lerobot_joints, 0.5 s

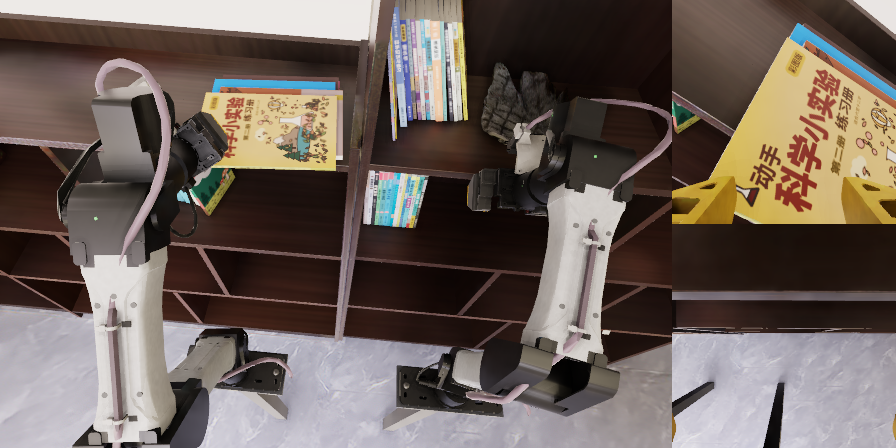R joints -12 78 96 -84 -5 -11, 275 -261 386, 44 1 -90, 2 -100 0, 94. L joints 6 59 96 -68 0 -31, 248 250 508, 85 11 -51, 37 -82 45, 45. Camera -138 11 950, 51 3 -86, 9 -100 2
{"right_j1.pos": -12.1, "right_j2.pos": 77.5, "right_j3.pos": 96.4, "right_j4.pos": -83.7, "right_j5.pos": -5.2, "right_j6.pos": -11.3, "right_grip.pos": 100, "left_j1.pos": 6.3, "left_j2.pos": 58.7, "left_j3.pos": 95.9, "left_j4.pos": -68.0, "left_j5.pos": -0.3, "left_j6.pos": -31.4, "left_grip.pos": 48}

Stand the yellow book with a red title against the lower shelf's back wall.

{"right_j1.pos": -12.1, "right_j2.pos": 77.5, "right_j3.pos": 96.4, "right_j4.pos": -83.7, "right_j5.pos": -5.2, "right_j6.pos": -11.3, "right_grip.pos": 100, "left_j1.pos": -30.7, "left_j2.pos": 43.2, "left_j3.pos": 73.4, "left_j4.pos": -48.0, "left_j5.pos": -31.6, "left_j6.pos": -71.2, "left_grip.pos": 47}
